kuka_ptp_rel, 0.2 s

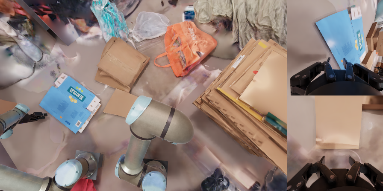R joints 72 -50 143 -183 -83 87, 379 -165 44, 3 13 -99, 97 -25 0, 87. L joints 148 -42 100 -128 -119 215, 283 674 75, 25 -51 -82, 40 -72 57, 50. Camera 241 -193 1255, 23 8 -97, 10 -99 -6

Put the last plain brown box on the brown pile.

R: GRIP(87.6)
L: PTP_REL {A1 -5.64, A2 -4.45, A3 8.01, A4 -7.55, A5 1.20, A6 -11.54}
L: GRIP(59.2)
